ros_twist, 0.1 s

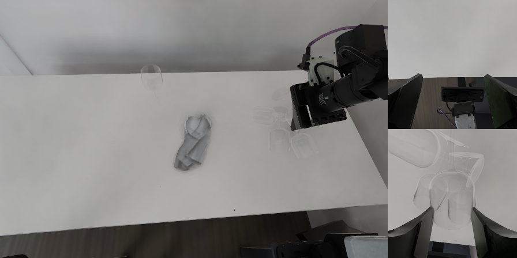R 306 -317 102, 35 7 -93, 17 -99 -1, 54. L 273 357 299, 45 0 -89, 0 -100 0, 87. Camera 51 0 563, 48 -7 -88, -7 -100 4

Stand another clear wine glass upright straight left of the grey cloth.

right_twist: {linear: {x: 0.037, y: -0.002, z: 0.080}, angular: {x: -0.01, y: -0.09, z: 0.00}}
right_gripper: {position: 0.013}
left_twist: {linear: {x: 0.000, y: 0.000, z: 0.000}, angular: {x: 0.00, y: 0.00, z: 0.00}}
left_gripper: {position: 0.087}
